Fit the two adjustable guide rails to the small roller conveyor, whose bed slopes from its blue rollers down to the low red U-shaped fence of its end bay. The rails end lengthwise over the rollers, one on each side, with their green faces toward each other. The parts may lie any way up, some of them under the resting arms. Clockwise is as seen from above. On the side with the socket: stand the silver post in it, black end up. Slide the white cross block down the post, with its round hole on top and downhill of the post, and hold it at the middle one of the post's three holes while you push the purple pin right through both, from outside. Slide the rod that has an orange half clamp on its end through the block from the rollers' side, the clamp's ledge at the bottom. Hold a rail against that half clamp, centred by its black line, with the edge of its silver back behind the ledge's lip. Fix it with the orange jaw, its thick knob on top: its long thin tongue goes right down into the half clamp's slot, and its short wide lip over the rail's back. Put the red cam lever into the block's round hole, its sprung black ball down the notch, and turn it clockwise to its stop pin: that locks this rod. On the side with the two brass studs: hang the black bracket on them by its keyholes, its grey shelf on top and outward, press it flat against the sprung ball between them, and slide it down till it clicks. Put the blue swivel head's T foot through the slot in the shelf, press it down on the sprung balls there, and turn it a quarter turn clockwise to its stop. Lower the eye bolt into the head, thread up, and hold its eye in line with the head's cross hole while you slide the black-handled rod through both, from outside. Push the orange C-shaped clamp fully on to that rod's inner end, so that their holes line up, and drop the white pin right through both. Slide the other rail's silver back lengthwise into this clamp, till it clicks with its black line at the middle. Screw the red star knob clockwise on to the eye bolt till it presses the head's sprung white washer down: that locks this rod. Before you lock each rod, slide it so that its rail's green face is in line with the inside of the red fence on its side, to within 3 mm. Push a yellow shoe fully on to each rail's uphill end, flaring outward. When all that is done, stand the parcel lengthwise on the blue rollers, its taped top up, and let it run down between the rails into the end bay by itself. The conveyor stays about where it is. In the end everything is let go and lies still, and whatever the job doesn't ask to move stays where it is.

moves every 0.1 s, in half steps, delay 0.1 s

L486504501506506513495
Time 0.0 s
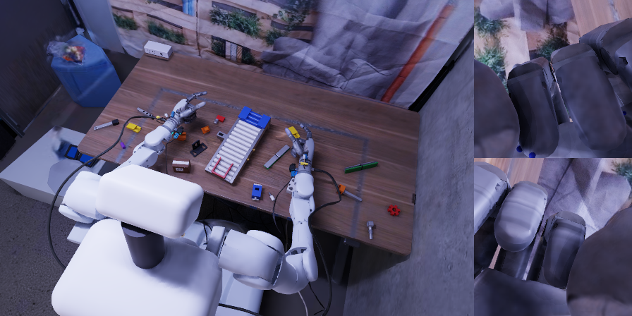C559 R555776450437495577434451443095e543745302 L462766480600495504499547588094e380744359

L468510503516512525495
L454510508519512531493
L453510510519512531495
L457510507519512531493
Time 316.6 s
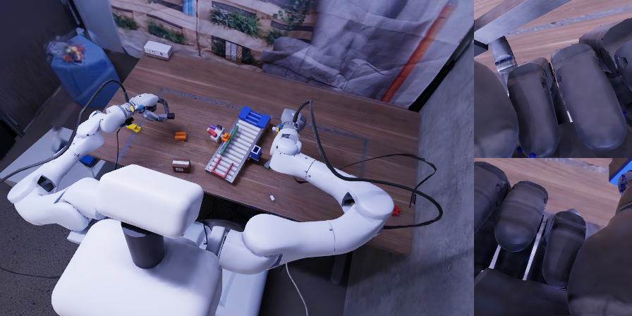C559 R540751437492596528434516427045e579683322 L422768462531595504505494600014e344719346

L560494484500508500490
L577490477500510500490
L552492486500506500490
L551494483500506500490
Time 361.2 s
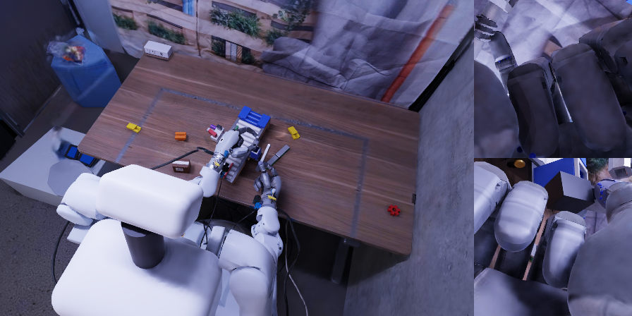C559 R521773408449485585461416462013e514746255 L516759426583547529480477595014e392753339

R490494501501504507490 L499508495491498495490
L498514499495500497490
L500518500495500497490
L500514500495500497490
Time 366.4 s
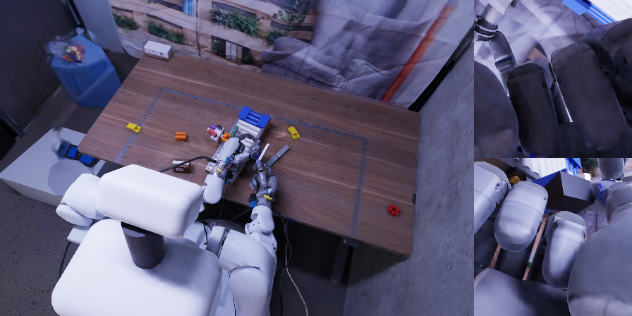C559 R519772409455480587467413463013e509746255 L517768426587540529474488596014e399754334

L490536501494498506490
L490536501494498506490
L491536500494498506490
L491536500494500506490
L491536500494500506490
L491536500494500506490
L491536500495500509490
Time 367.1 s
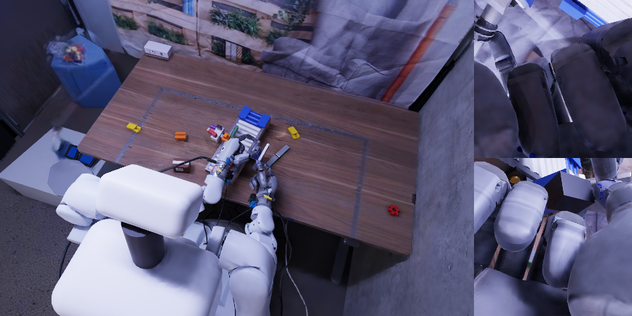C559 R519772409455480587467413463013e509746255 L517769427587541528474489596014e399754334

L491536500495500509490
L491536500496498507490
L491536500494498506490
L491536500494500506490
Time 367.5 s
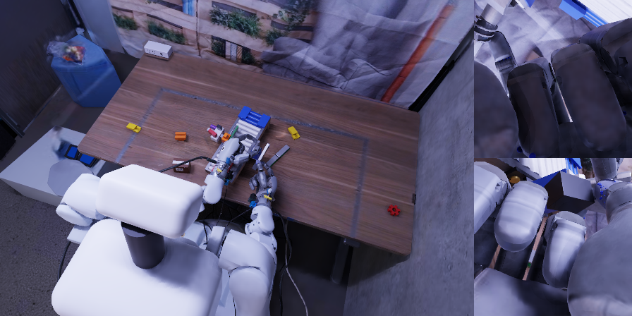C559 R519772409455480587467413463013e509746255 L517769427587541529474489596014e399754334

L491536500494500506490
L491536500495500509490
L491536500495500509490
L491536500494500506490
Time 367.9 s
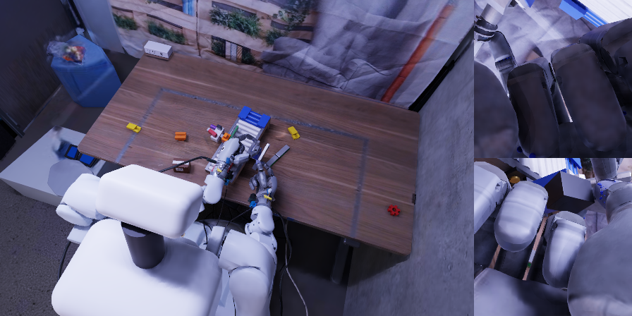C559 R519772409455480587467413463013e509746255 L517769427587541528474489596014e399754334

L491536500494498506490
L491536500496498507490
L489526499496500507490
L490516497493500508490
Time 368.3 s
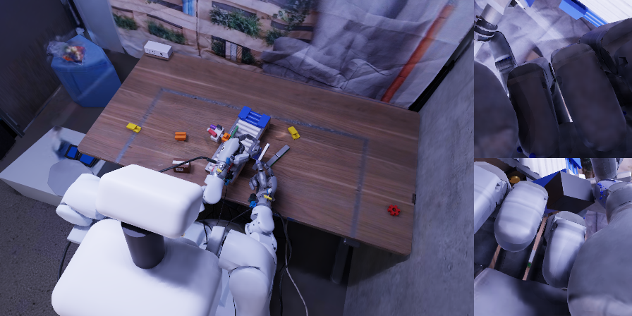C559 R519772409455480587467413463013e509746255 L517769427587541528474489596014e399754334

L490512497494498506490
L490506497
L492508498
L494510499
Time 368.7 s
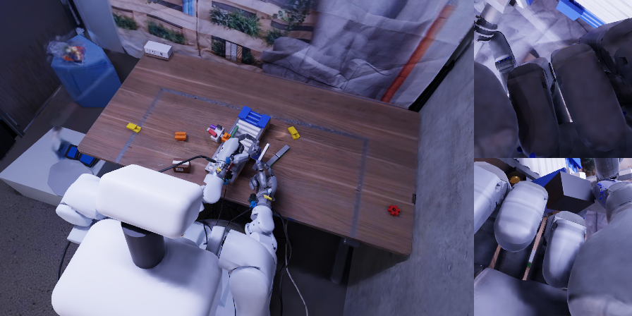C559 R519772409455480587467413463013e509746255 L517769426586543528473491596014e398754333

L494510499
L494510499
L496510500
L496510500
L496510500
L496510500
L496510500
L497510498
L497510498
L496510500
L496508500
L497500498
L495494497
L495492497506502494490
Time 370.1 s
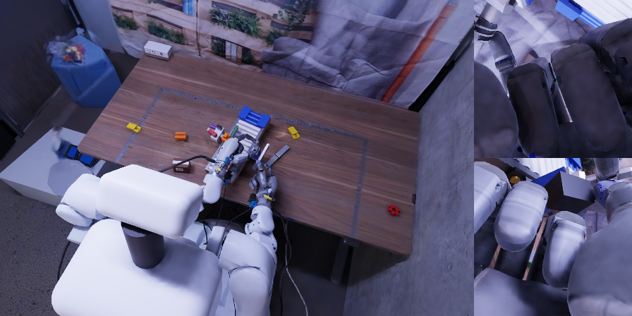C559 R519772409455480587467413463013e509746255 L516769426585544528473491596014e398754333

L497492498512504486490
L498492499515504486490
L500488500515502486490
L502486501512502486490
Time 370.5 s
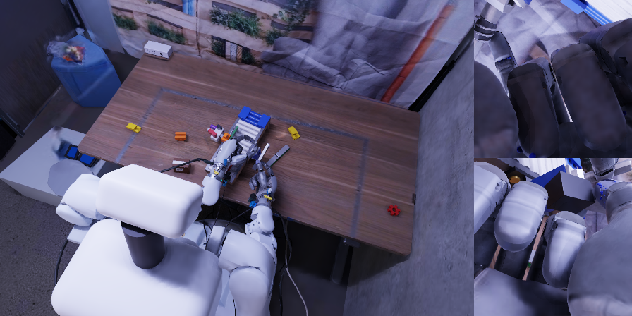C559 R519772409455480587467413463013e509746255 L515769425589536529474486596014e398754335

L502486501510504487490
L503484502508502491490e518502497
L504484500505500496490e515502490
L503484502
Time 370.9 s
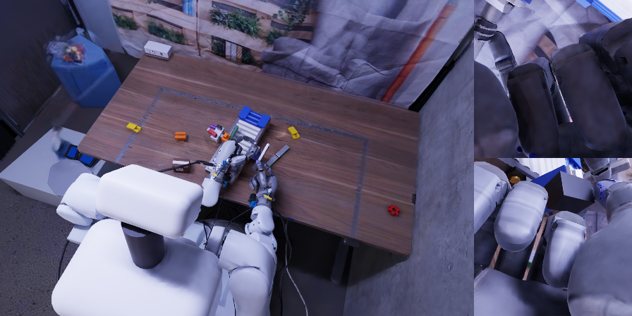C559 R519772409455480587467413463013e509746255 L515769425591530529475482595014e400754336

L502484501
L502484501
L502484501
L503484499
L503484499
L502486501
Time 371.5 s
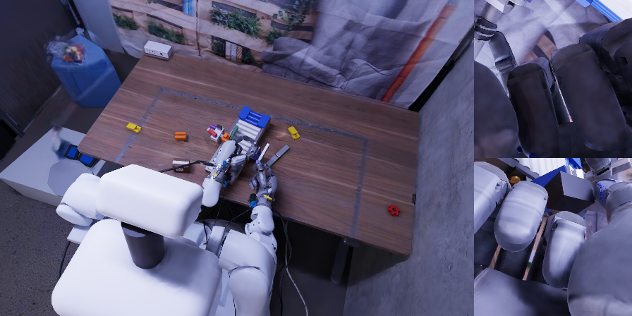C559 R519772409455480587467413463013e509746255 L515769425591530530474483595014e400754336

L502486501
L503486499
L503488499
L503488499
L503488499
L503490499
L503490499
L503490499
L503488499
L503488499
L502490501
L502490501
L502490501
L502490501
L502490501
L500496500502498497490
L498502499505494496490
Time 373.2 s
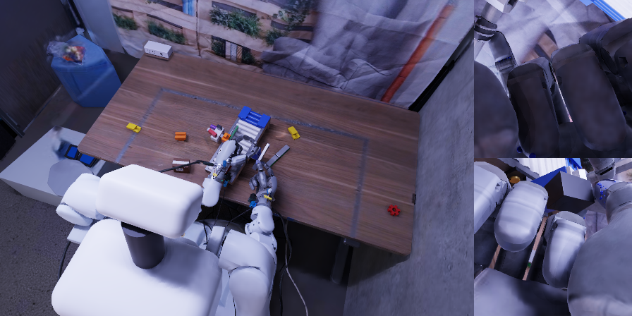C559 R519772409455480587467413463013e509746255 L515768425591529530474482595014e400754335

L500506500499502497490
L503506502492512498490e499500490
L501500503494502503490e505502475
L498500503496488507490
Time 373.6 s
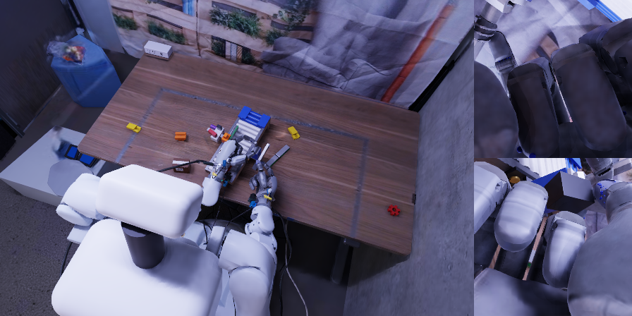C559 R519772409455480587467413463013e509746255 L515768426592528528476484596014e401754335

L502504497502496504490
L500504496508508502490
L498506499506502497490
L497504501500492491490
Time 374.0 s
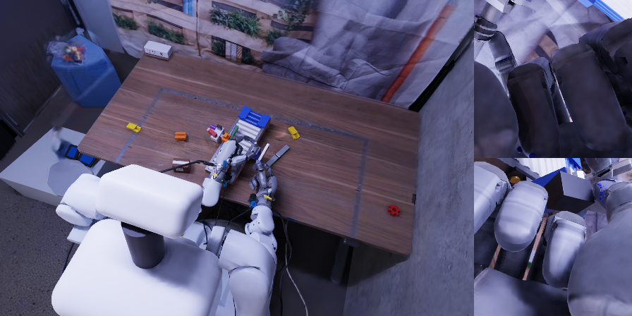C559 R519772409455480587467413463013e509746255 L515769425591529530475482595014e402754333

L502506501493500496490e518500480
L503504502492510502490e498500483
L495502504496504502490
L498504499503496502490
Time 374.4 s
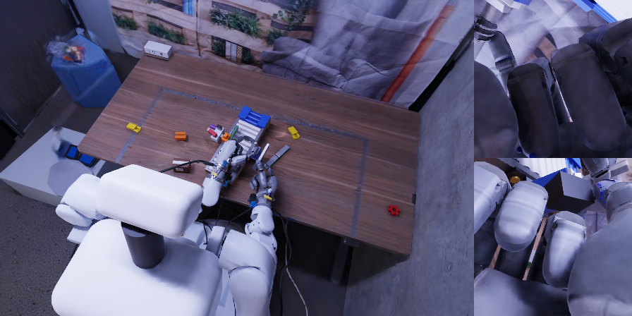C559 R519772409455480587467413463013e509746255 L515769426592528528476485596014e404754332

L499504497503496502490
L501504498
hold
hold
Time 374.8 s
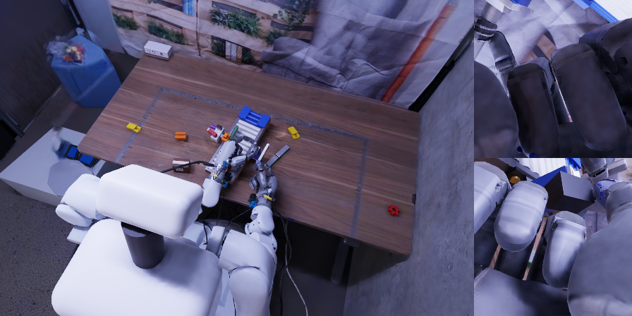C559 R519772409455480587467413463013e509746255 L515770426591529530474483595014e404754332

L500500500499500497490
L499500502
L498502503497502498490
L498502503497504498490
L499504502497500501490
